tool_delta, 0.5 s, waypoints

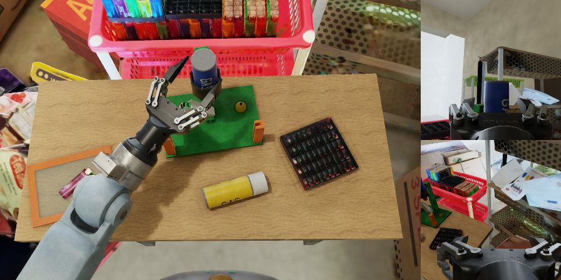R 537 488 169, -42 57 71, 86 2 51, 104. L -41 628 359, 62 -26 74, 77 -1 -64, 75. Camera 1364, -4 94 34, 100 4 0

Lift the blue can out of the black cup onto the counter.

L499499513500500500499
